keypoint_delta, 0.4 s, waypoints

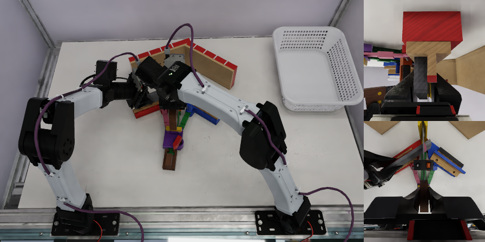R -49 793 515, 5 84 54, 100 -1 -7, 22. L -140 863 590, 79 50 35, -40 0 92, 22. Camera 929, -3 87 50, 100 3 0

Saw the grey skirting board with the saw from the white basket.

R495507514527489513483489515 L500500500509500480491500520
